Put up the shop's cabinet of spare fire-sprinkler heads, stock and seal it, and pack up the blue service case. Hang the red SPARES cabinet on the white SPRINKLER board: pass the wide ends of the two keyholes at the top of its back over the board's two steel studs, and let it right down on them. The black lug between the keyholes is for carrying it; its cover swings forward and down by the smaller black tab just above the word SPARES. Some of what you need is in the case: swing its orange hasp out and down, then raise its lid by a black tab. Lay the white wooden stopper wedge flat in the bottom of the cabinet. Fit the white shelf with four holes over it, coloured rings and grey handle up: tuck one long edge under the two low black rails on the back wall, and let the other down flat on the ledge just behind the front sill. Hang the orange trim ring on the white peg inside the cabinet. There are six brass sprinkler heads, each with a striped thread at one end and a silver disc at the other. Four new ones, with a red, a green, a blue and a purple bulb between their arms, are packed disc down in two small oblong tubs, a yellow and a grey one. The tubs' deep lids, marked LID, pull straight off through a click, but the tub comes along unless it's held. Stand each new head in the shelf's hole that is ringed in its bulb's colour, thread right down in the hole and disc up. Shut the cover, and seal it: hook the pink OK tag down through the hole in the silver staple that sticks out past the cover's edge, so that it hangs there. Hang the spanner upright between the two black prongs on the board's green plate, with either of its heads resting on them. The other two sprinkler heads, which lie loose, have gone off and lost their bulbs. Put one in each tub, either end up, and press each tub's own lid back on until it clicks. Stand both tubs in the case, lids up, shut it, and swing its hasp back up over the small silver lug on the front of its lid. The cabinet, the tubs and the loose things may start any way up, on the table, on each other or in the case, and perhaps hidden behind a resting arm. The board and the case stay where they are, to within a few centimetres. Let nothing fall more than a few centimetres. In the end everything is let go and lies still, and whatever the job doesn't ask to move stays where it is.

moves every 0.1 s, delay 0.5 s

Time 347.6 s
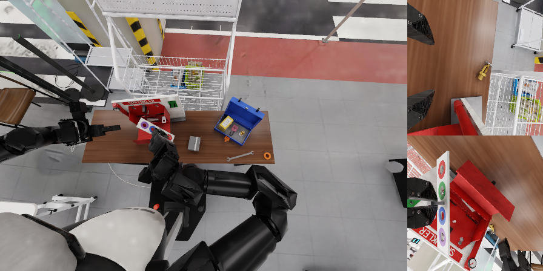C575 R451645294464569563427437527006e554608227 L374677308496592540599499511077e318585230

R481509507502489485495
R481516512502489486495
R481521514501490487495
R489516511501494491495
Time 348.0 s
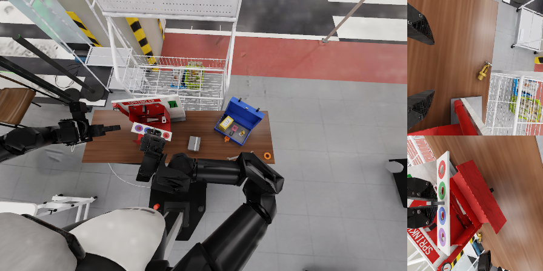C575 R443648295471575559410457510006e545607238 L374677308496592540599499511077e318585230

R493513510500498497495
R496514511
R497514510
R497513507
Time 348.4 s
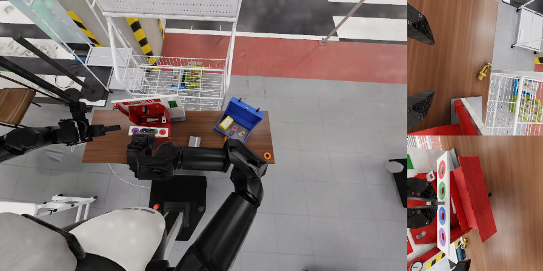C575 R435655299478580556403477495006e535605247 L374677308496592540599499511077e318585230

R497511505
R498509504e497498503
R498508503e497497503
R498505504
